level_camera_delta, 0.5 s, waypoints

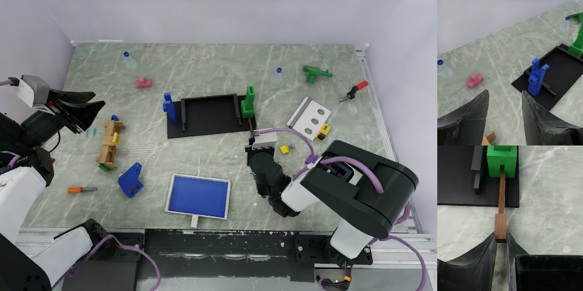R 112 691 308, -9 28 96, 99 -5 11, 12. L -302 490 334, 62 1 79, 79 -1 -62, 36. Camera 720, 0 92 39, 100 0 0

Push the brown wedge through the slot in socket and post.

R498496504502500503488 L500500500500499500499
